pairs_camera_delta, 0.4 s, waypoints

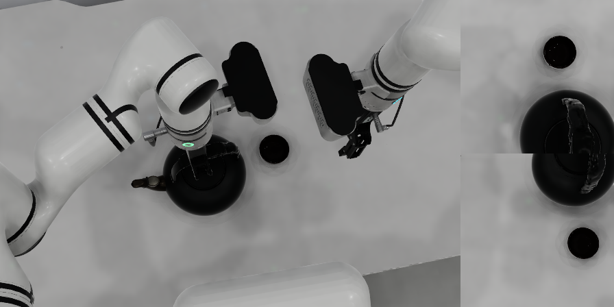R 162 -36 910, -17 30 94, -26 -93 26, 61. L -50 6 901, -1 26 97, 32 92 -24, 19. Camera 1018, 0 -26 -96

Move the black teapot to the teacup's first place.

R: rotation rx=+0.1 ry=-0.1 rz=-0.1 grip=+1 | L: position x=+0 y=-6 z=-19 rotation rx=+0.1 ry=+0.1 rz=-0.1 grip=-19
